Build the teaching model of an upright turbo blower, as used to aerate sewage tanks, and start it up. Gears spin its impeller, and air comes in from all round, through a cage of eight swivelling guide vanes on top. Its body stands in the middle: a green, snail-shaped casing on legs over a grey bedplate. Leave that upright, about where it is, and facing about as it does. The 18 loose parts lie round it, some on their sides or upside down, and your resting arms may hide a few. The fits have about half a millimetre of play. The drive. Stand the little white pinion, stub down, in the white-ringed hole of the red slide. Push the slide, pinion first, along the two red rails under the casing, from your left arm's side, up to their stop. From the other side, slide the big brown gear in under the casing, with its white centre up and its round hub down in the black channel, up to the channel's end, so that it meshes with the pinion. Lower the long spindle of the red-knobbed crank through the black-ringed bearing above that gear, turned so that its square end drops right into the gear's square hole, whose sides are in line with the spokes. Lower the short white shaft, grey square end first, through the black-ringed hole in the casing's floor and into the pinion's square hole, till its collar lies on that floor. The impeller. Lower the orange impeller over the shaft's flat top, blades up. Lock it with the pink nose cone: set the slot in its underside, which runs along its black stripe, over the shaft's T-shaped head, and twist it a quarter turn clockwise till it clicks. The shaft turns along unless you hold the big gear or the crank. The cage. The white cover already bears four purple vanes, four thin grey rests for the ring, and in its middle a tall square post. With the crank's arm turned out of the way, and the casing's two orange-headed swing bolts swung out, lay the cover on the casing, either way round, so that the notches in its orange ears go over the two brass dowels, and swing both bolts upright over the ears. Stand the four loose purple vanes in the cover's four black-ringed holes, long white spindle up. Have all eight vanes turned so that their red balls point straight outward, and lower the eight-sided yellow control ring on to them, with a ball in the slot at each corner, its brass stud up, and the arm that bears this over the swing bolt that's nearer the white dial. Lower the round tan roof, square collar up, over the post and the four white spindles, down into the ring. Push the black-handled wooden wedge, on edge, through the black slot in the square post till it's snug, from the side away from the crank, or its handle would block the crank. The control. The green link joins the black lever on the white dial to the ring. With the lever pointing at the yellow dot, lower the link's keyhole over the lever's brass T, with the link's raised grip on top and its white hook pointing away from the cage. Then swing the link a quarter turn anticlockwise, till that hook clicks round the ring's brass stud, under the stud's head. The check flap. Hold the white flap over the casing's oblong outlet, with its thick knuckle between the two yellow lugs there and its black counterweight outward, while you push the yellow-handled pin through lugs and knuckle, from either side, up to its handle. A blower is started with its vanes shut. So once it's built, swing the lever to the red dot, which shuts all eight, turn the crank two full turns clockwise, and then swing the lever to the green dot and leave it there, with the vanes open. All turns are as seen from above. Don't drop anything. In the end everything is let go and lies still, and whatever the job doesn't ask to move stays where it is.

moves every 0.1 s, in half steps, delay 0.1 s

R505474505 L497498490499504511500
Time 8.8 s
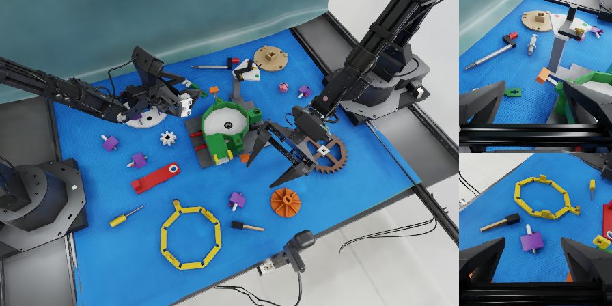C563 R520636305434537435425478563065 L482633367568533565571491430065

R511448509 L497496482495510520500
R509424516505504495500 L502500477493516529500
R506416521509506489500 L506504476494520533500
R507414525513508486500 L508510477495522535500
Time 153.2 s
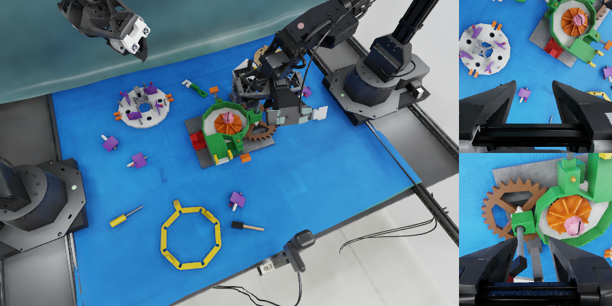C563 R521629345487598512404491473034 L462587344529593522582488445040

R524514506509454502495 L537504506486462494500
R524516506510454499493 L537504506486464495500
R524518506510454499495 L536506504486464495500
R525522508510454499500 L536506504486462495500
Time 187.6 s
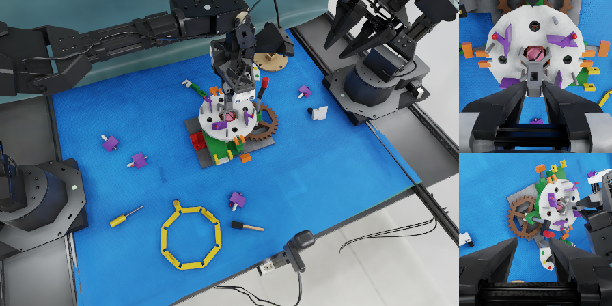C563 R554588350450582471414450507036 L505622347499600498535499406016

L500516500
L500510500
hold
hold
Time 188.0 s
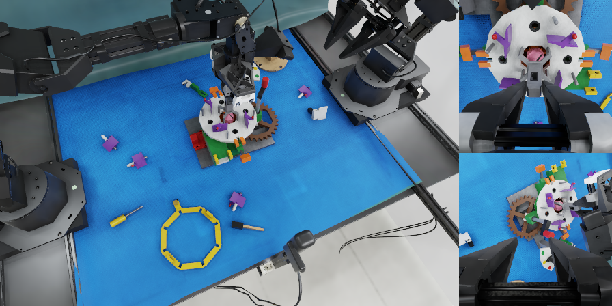C563 R554588350450582471414450507036 L505624347499600499535499406016

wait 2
L502502499
L502504499501498498490
L502508499
L502510499
L500510500
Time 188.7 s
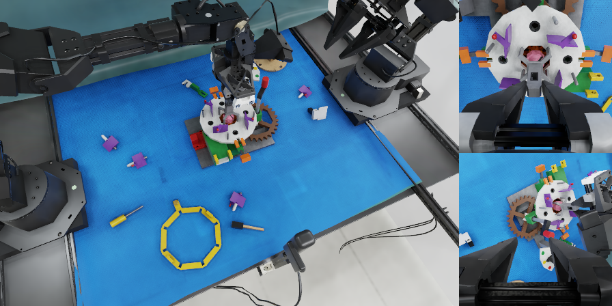C563 R554588350450582471414450507036 L505626347499600499535499406016

L500510500500500500490
L500504500
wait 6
L499504498
L500502500
L500500500
L500500500500500500526
L500500500500500500526
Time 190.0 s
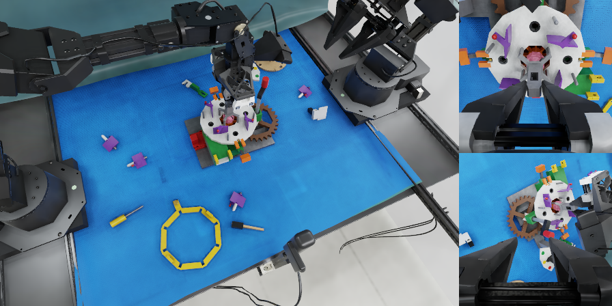C563 R554588350450582471414450507036 L505627347500600499536499407018

L500500500501500502521
hold
hold
hold
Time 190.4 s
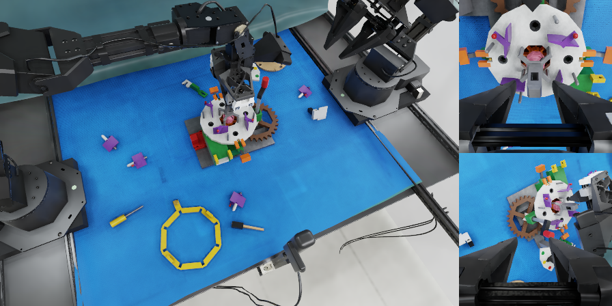C563 R554588350450582471414450507036 L505627347499600499536499407040

L504496499
L504496501
L504496499
hold
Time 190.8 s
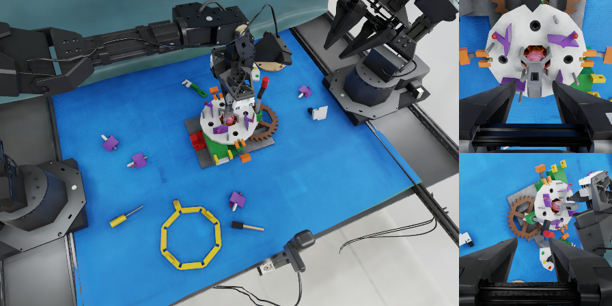C563 R554588350450582471414450507036 L505627347499600499535500406040

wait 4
L500484500
L500470500
L502460499
L502454499
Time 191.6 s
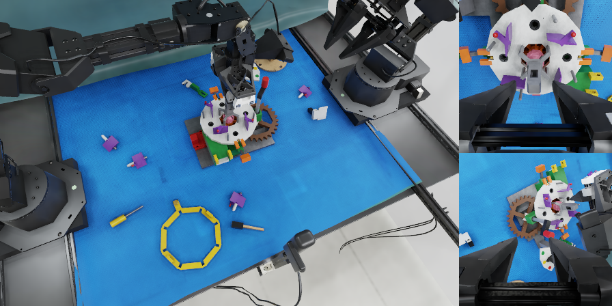C563 R554588350450582471414450507036 L505624347498600499535500406040

L511446487505500505500
L518440474511500509500
L529464448519502518500
L535488432525504522500
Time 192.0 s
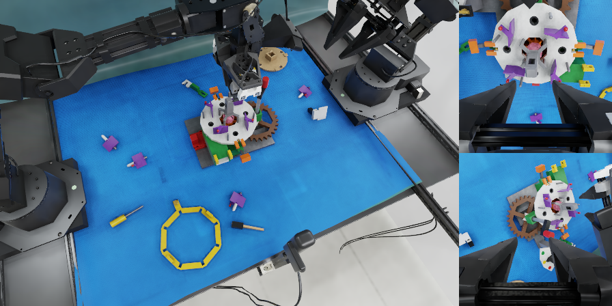C563 R554588350450582471414450507036 L507615344495600503536505407040

L528504443522504519500
L524512446523502515494
L523518448529498515494
L517518458526496512500
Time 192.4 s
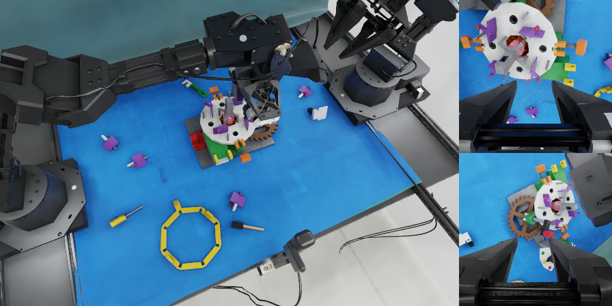C563 R554588350450582471414450507036 L513616333485597517533521408037

L519526449528500511493
L520532445530500510494
L516532454527500509500
L514540455528502505495
